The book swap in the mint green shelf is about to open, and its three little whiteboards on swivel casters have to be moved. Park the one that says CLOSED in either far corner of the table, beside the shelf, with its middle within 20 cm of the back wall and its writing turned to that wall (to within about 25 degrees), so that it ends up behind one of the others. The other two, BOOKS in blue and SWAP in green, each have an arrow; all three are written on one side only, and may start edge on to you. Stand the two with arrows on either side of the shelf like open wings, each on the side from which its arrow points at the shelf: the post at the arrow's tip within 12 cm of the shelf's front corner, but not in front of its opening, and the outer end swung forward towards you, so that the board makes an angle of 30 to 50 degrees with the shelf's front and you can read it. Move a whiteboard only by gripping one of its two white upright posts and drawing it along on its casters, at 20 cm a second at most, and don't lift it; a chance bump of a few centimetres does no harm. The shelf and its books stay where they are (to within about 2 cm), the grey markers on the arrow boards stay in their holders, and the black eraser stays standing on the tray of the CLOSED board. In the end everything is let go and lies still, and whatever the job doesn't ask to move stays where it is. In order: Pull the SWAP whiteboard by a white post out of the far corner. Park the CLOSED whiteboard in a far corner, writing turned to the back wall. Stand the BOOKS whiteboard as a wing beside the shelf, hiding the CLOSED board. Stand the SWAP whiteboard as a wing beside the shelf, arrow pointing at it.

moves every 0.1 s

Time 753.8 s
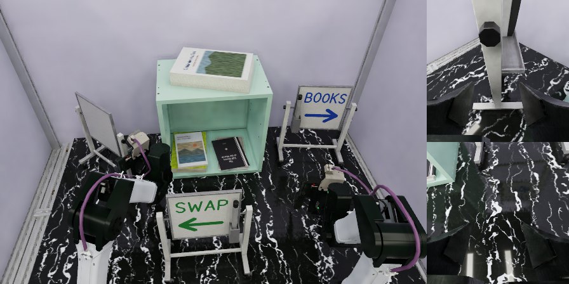C543 R581720419494534594599516500087 L428700439425507565566504575076

L510499492498500497500
L516496487498500496500
L521493483497500494500
L522492480497499493500
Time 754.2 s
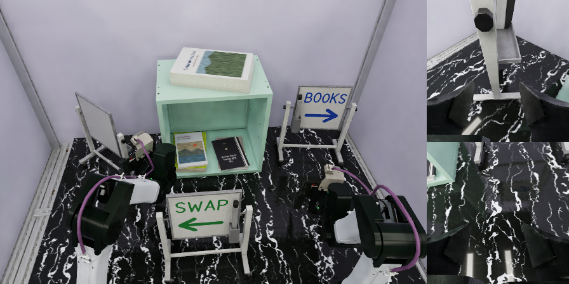C543 R581720419494534594599516500087 L433700437427512567568504574076

L519492479494501492500
L515493477491503492500
L505494479487508491500
L500493484485513490500
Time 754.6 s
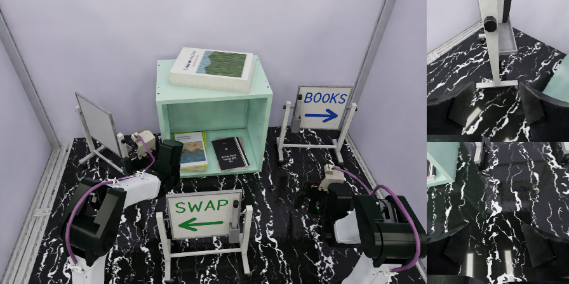C543 R581720419494534594599516500087 L438696431431522569571504570076

L496493488485519490500
L493495491485522490500
L491501491486524492500
L493510489486527494500
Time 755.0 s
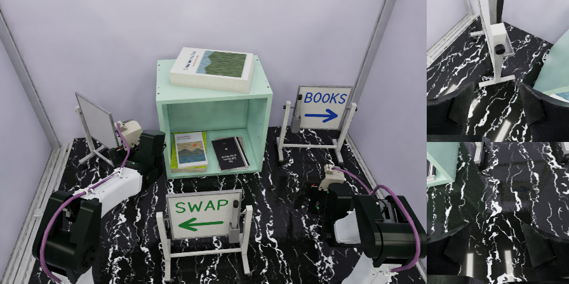C543 R581720419494534594599516500087 L435688429447535578583499556076

L496521489487530497500
L498524492489532499500
L497523495493532500500
L497518499498533499500
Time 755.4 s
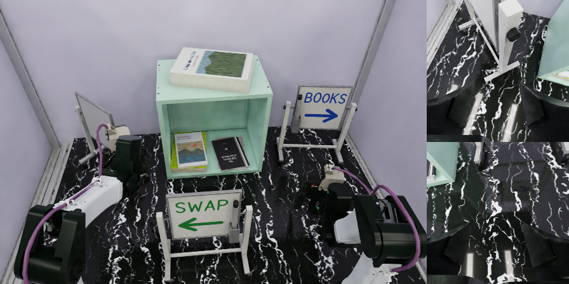C543 R581720419494534594599516500087 L431694425469546583594502534076

L496512501502533499500
L496509502504534499500
L496506502506534499500
L497506502507535499500
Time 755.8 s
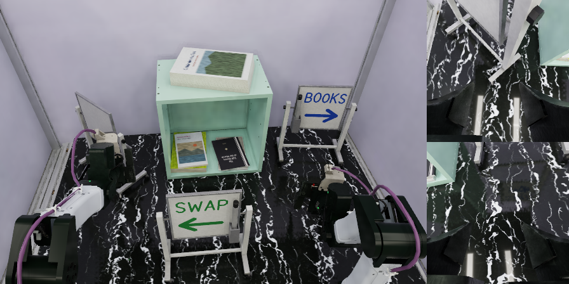C543 R581720419494534594599516500087 L426698424491547588600500510076

L498507501509535499500
L498507501510536499500
L500509501511536499500
L501513501511536499500
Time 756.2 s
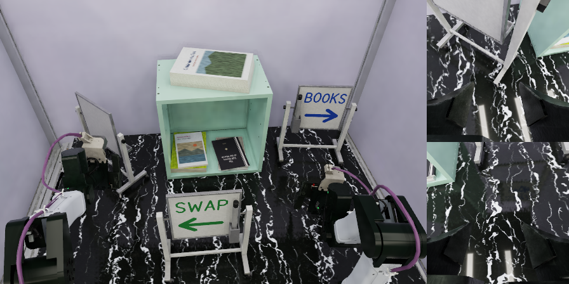C543 R581720419494534594599516500087 L421697423516540590599498484076

L503521501510536498500
L504527500509535497500
L508525504512534496500
L510519509516533495500
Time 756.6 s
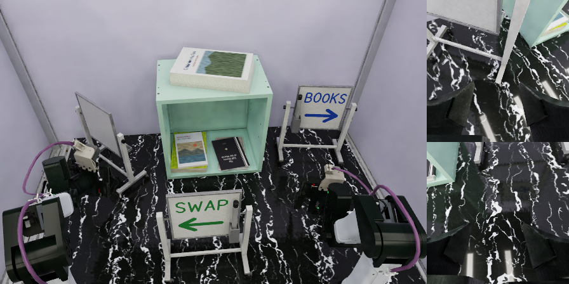C543 R581720419494534594599516500087 L419705423541534585591495459076

L520511523519527494500
L525503532521522494500
L523497528518515496500
L524493526516511496500
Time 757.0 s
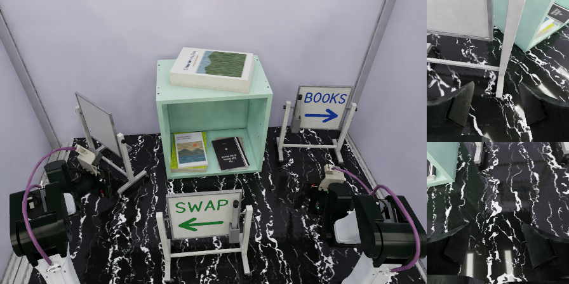C543 R581720419494534594599516500087 L422709430555521581583496444076

L523493522513508496500
L521495522512506496500
L517502517508505496500
L514505513506503496500
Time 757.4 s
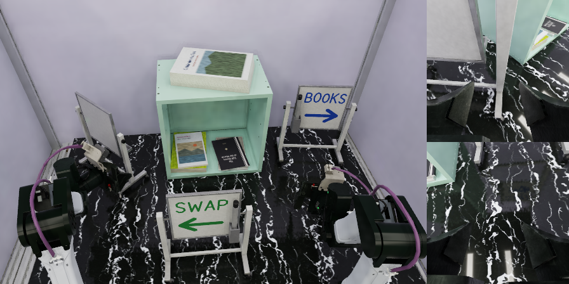C543 R581720419494534594599516500087 L428707436559512580580500440076

L512504511505502496500
L510504511505502497500
L509506510504501497500
L508507510503501497500
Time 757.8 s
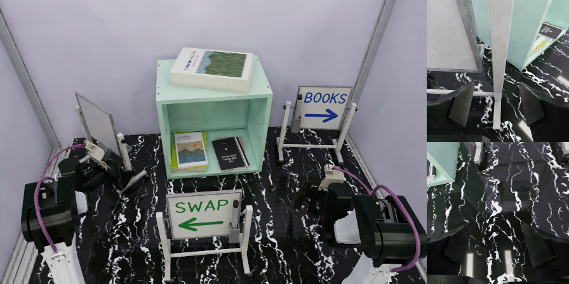C543 R581720419494534594599516500087 L431706438561507579579500439076

L507509510503500497500
L507509509502500497500
L505509507
L503508504
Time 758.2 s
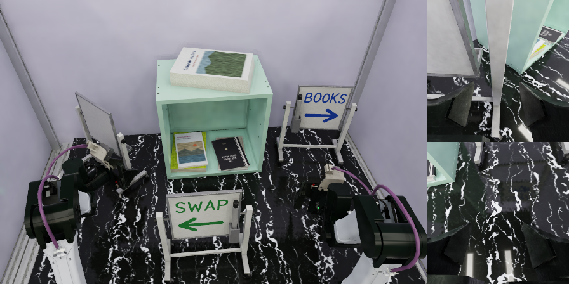C543 R581720419494534594599516500087 L433706440561505579579499439076

L501508503
L500508503
L501509503
L501509503
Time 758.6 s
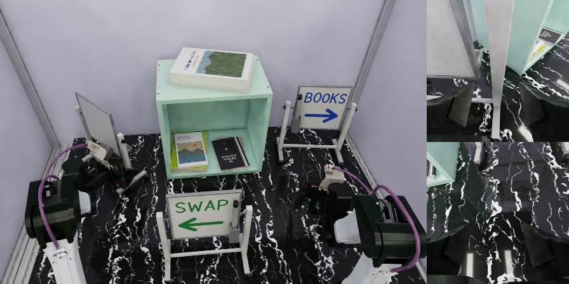C543 R581720419494534594599516500087 L433706440561504579579500439076

L501509502
L501507501
L501502500
hold
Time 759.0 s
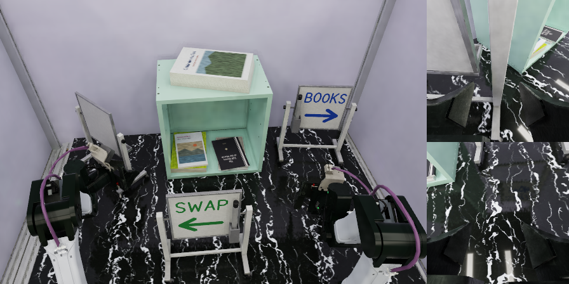C543 R581720419494534594599516500087 L433709440561504579579499439076

hold
hold
hold
hold
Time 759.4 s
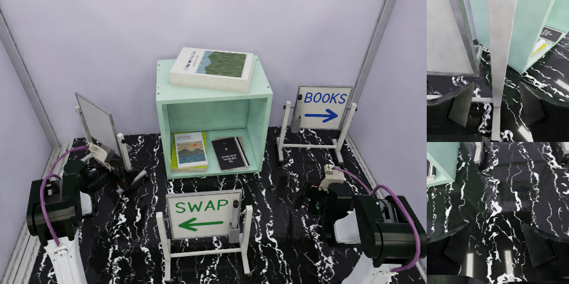C543 R581720419494534594599516500087 L433708441561504579579499439076

R506499504500500499490 L501500499500502500490
R511497508500501499490 L502500498500503500490
R519495515500501498492 L502500498500503500481
R526493520500501497500 L502500498500503500481
